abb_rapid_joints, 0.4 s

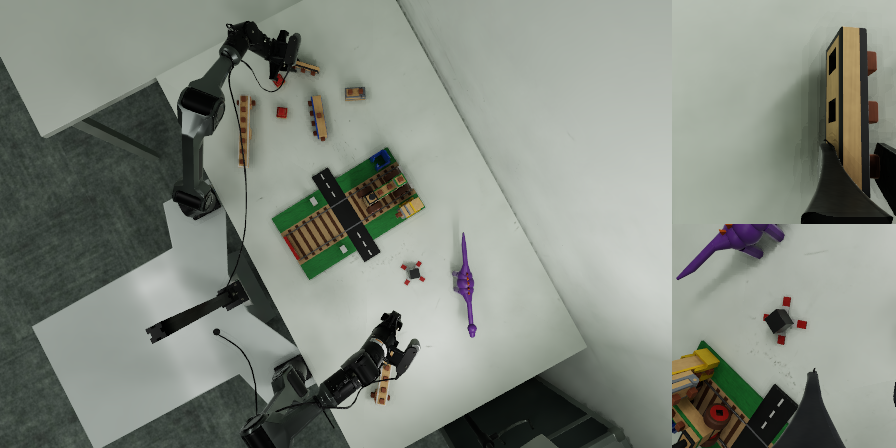R joints 6 76 -59 -1 48 61, 327 -267 196, 50 5 -86, -70 -57 -44, 47. L joints 42 132 -102 -36 58 104, 442 540 30, 45 -25 -86, -67 -73 -14, 27. Camera 294 -5 1331, 2 4 -100, 88 -47 0
T_ROB_R: MoveAbsJ [6.0,75.8,-59.4,-0.6,48.2,60.9], vmax, fine, tool0;
T_ROB_R: g_MoveTo 47.2;
T_ROB_L: MoveAbsJ [41.5,131.6,-101.6,-36.2,58.3,103.9], vmax, fine, tool0;
T_ROB_L: g_MoveTo 26.9;

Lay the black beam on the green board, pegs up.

T_ROB_R: g_MoveTo 47.3;
T_ROB_L: MoveAbsJ [41.6,130.6,-102.6,-35.6,60.7,103.4], vmax, fine, tool0;
T_ROB_L: g_MoveTo 0.0;
